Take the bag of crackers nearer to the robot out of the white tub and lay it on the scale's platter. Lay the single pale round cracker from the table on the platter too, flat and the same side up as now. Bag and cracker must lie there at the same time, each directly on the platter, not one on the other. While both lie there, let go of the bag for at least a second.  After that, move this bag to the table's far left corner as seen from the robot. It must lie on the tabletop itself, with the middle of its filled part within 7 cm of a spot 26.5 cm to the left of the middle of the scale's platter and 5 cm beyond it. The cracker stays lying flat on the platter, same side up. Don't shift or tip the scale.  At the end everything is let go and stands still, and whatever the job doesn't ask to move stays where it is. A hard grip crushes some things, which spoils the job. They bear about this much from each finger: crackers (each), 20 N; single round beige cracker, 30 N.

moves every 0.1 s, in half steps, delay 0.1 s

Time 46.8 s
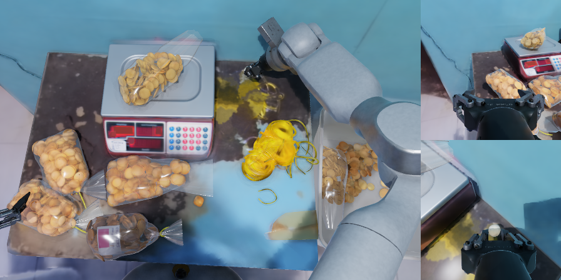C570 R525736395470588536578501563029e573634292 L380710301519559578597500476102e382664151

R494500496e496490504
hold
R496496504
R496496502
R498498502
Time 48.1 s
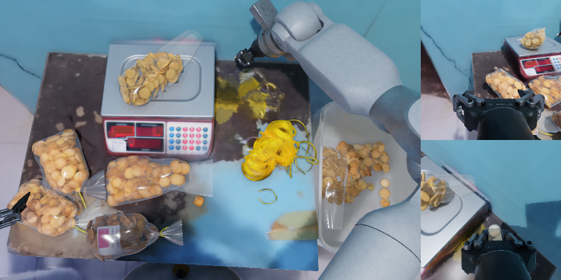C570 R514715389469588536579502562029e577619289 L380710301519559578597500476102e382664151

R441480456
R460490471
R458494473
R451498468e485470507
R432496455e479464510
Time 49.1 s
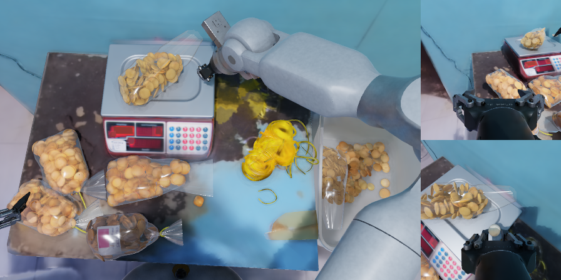C570 R488712374469588535578503562029e571607292 L380710301519559578597500476102e382664151

R476518480
R483526487
R479530482e471488514
R483526483e469478512
R491520489
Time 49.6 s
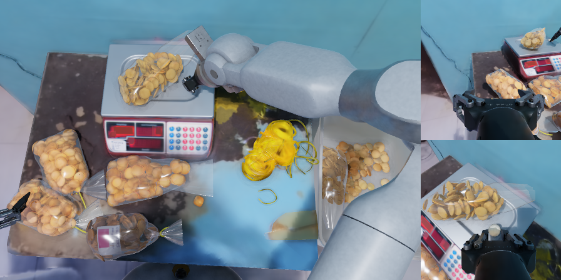C570 R482717370469588535578502563029e565603295 L380710301519559578597500476102e382664151

R491514493
R494514494
R493514492e475482508
R493514492e471476508
R496510494
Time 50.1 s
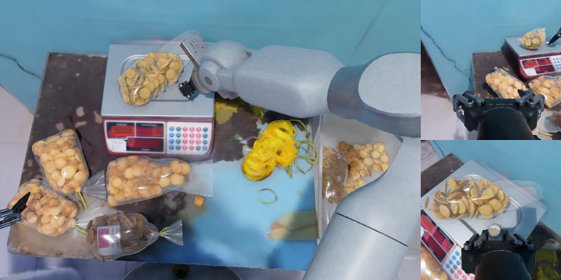C570 R480720369469588535578502563029e561601297 L380710301519559578597500476102e382664151

R496510494
R498508494500500500517
R500506496500500500517e492494503
R500504496498500500513e492494501
hold
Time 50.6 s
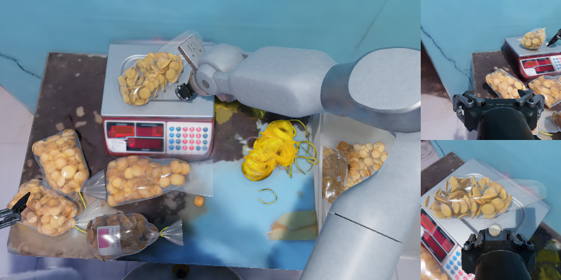C570 R479721368469588535578502563044e559599297 L380710301519559578597500476102e381665152

hold
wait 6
R506480494502500500500 L512492525496504500500
R511458487504500502500 L524482552494510502500
R515446485 L531472568494514502500e381504575
R519450483504500502500 L531474564494512502500e342442582
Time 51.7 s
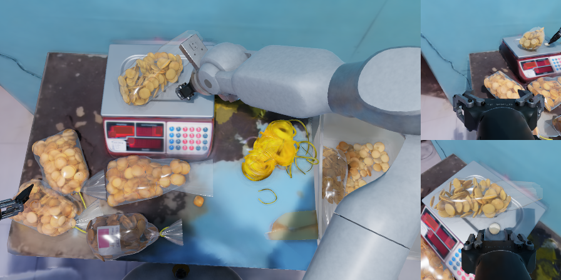C570 R481715366469588536578502563044e561595295 L383707309523562575596499471102e369664162

R521452480504500504500 L531482560492512505500
R522454478504500504500 L530488556490512505500
R532462477504500502507e529462464 L530486558490512503500e385422617
R538468473504500502507e529464462 L533486560492512505500
R544474473504500502505 L530488558492512505500
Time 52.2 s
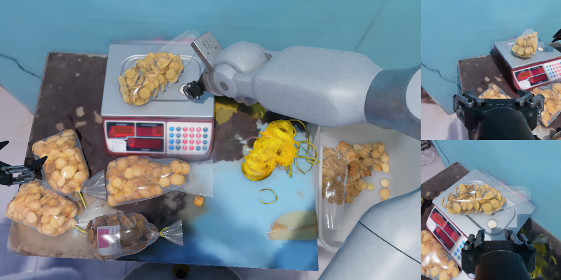C570 R488704361467586540578501563050e570588286 L392702325529568568592499461102e337648188

R546484470504500502510 L536488557492512503500e441430623
R548490470502500502509 L537488559492510505500
R548494468502500502507 L536490555492510505500
R548494470504500502511 L540492555492510505500
R548496468504500504509 L542494555492510505500e494394627
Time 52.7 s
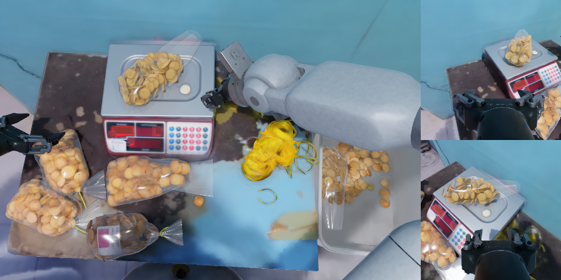C570 R499701355466584543578499563062e580586275 L404699338534573559588497453102e327629219

R548496470502500504507 L542494553492512505500
R548496470502500504511 L546498551492512503500
R548496470504500502509 L548498550492510503500
R548496470502502502506 L548498550494510502500e544408607
R546496470502502504510 L552498548494510502500e552412602
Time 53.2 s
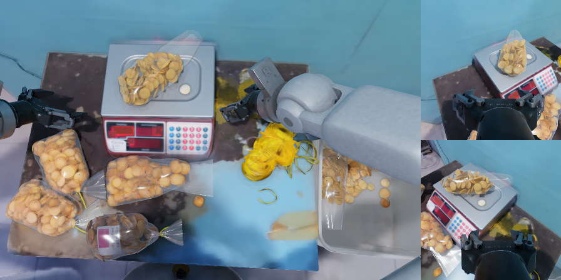C570 R511700348464582545578499563076e591588262 L418698350539577550582495444102e331608248

R548494470504500504509 L548504545492510505500
R548496468504500504507 L554504544492510505500
R546496470504502504511 L556504544492510503500
R546496472502502504509 L559504542492512503500
R542496473502500502507 L553506536494510502500e565464567
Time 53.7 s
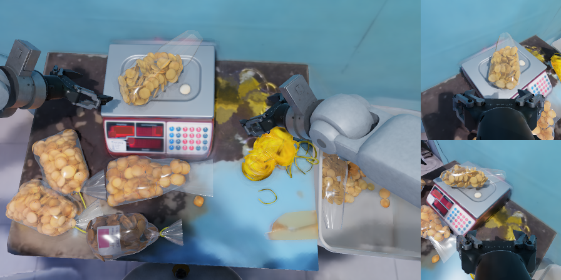C570 R524699341462579548578499563091e600592247 L432699360541582540577493436102e344595269

R529496484 L532502526496506502500e549466542
R521496486502500502509 L522502520496504502500
R521496486502500502509e508500469 L524504520496504500500
R521498486502502502506e504496472 L529504518
R517498489 L521502516498504502500e538478525
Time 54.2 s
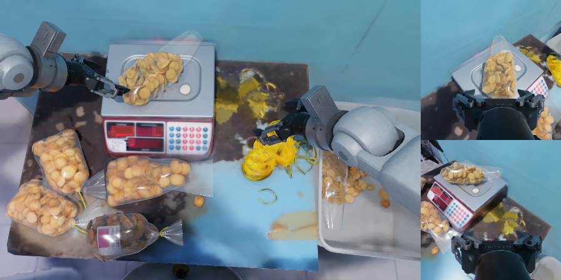C570 R530698338462578550578498563101e604596237 L440700365543583535573491433102e355590279

R511498489 L519502511e540474521
R509500491 L513500511498502502500
R508500493 L509502509
R508500493500500502500e499492492 L509502509498502500500
R508500493e499492490 L510502505e525484510
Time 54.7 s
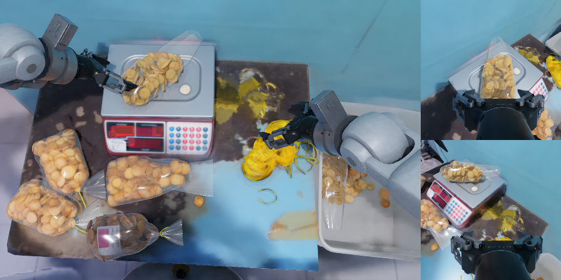C570 R533697336461577550578499563101e605596233 L444700367543584533572491431102e362586284

R510500493 L511500507e529480512
R506500496 L508500505500502502500
L502500504
hold
hold
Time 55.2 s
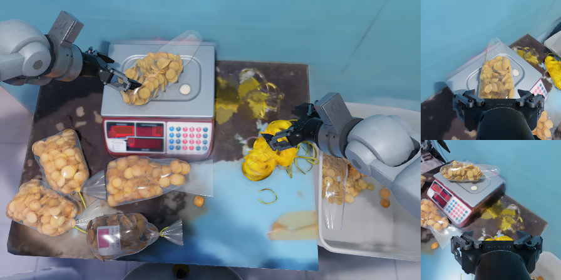C570 R534697335461577550578499562101e605595231 L446700368543584532571491430102e366585286

hold
L515526511
L530550520498500498500
L523540512
L519534519
L528540526
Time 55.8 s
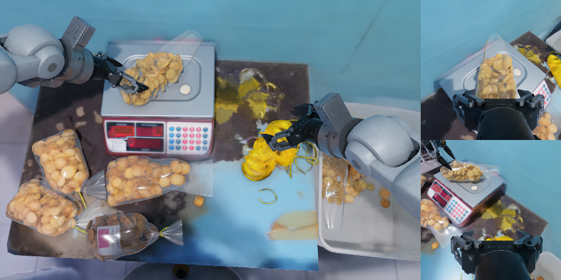C570 R534697335461577550578499563101e605595231 L450708372543584532571490431102e371590291

L529548518500498500493
L521538518500498500493
L515522515502500500486
L511516509502500500486
L504506506500500500486
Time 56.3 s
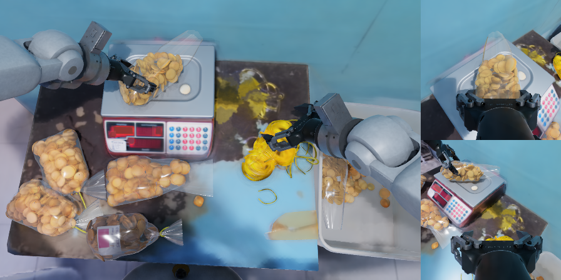C570 R534697335461577550578499563101e605595231 L455717375543585532572490431087e376595296

L504502504500500500486
L502498502500500500486
L504500500500500500486
L504500500500500500486
L502500500500500500486
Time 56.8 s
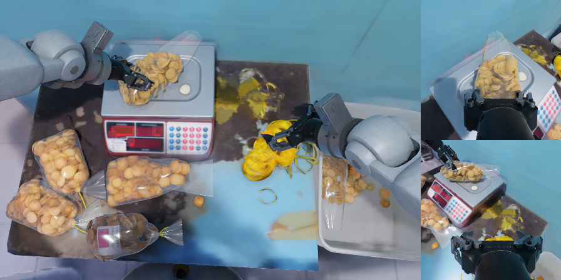C570 R534697335461577550578499563101e605595231 L456717375543585532571490431065e376595297

L500500500500500500486
L498500500500500500486
L498500500500500500486
L500500500500500500486
L500500500500500500486
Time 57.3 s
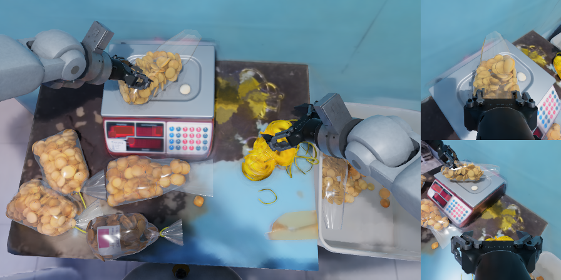C570 R534697335461577550578499563101e605595231 L456717375543585532571490431056e376595297

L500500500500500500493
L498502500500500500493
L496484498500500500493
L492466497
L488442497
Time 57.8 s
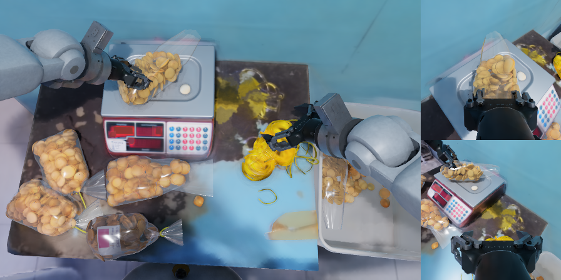C570 R534697335461577550578499563101e605595231 L454715374542585531571490431057e375594296

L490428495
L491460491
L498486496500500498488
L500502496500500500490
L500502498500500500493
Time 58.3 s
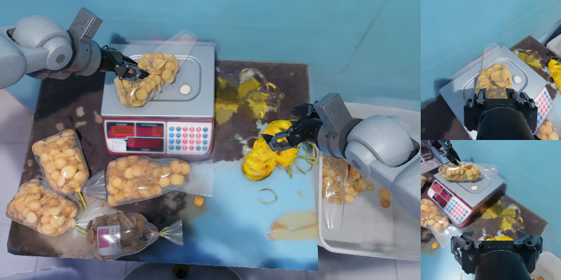C570 R534697335461577550578499563101e605595231 L453706374543584532571490431042e373589292

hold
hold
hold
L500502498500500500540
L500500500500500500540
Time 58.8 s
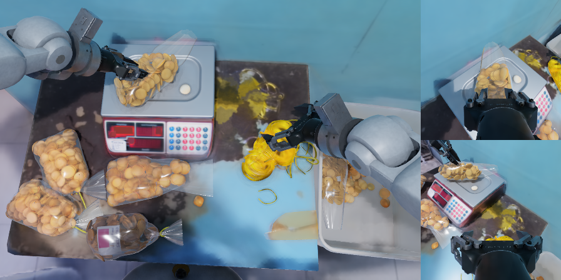C570 R534697335461577550578499563101e605595231 L453706374543584532571490431050e372589292

L500500500500500500540
L500500500500500500533
L500500500500500500521
L500500500500500500511
hold
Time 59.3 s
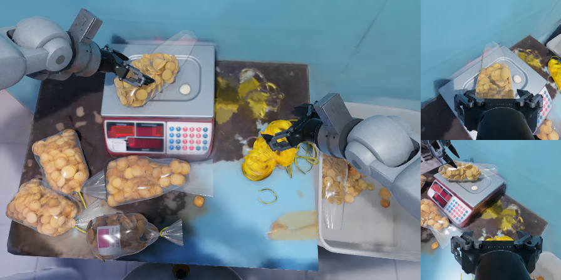C570 R534697335461577550578499563101e605595231 L453706374543584532571490431101e373589292

hold
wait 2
L500524502
L500548506
L498554504498498500493
L498542506500498500493
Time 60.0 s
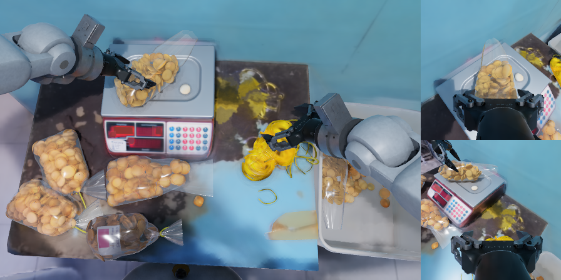C570 R534697335461577550578499563101e605595231 L453713374543585531572489431100e373592294

L499526508502500500486
L500520504500500502486
L500508502500500502486
L502502502500500500486
L500500500500500500486
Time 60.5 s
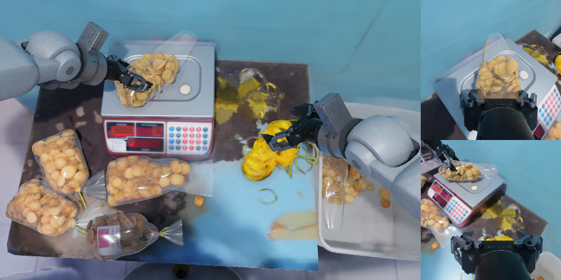C570 R534697335461577550578499563101e605595231 L453717375543585532572490431078e375595296

L500500500500500500486
L500500500500500500486
L500498502500500500486
L500500502500500500486
L498500502500500500486
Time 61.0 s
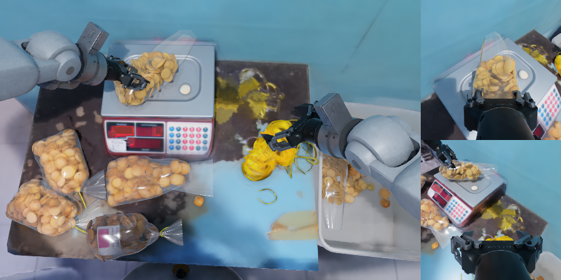C570 R534697335461577550578499563101e605595231 L453717375543585532572490431059e375595296

L500500500500500500486
L500500500500500500486
L500500500500500500486
L500500500500500500493
L500500500500500500493
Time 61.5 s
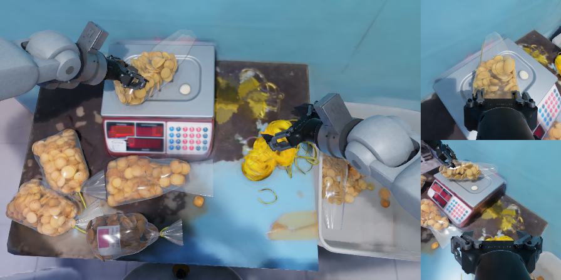C570 R534697335461577550578499563101e605595231 L453717375543585532572490431056e374595296

L496482498500500500493
L492464497
L490442495
L491430493
L496454494
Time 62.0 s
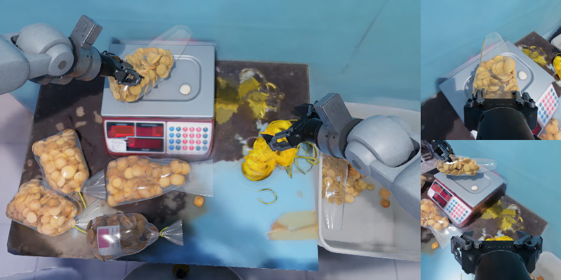C570 R534697335461577550578499563101e605595231 L450708374542585532572490432056e373591293

L502482498
L504498496
L504498498
L504498498
hold
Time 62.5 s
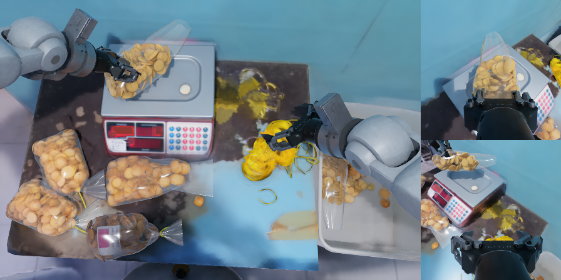C570 R534697335461577550578499563101e605595231 L450706374542585532572490431056e371589291

hold
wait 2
L480496498500484500490
L459496493500468500490
L449496486502462500490
L452498482500462500490
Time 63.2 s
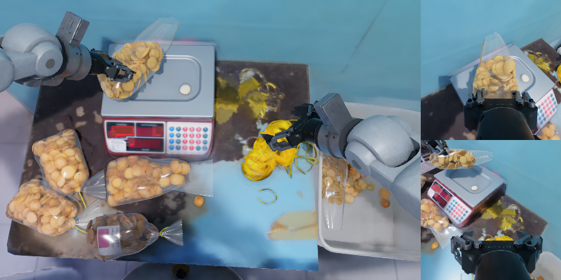C570 R534697335461577550578499563101e605595231 L443705373536584540584490446056e367588288

L450500480498462500490
L451500484500464502490
L449500486500464502490
L449502486500462500490
L447502492500462500490
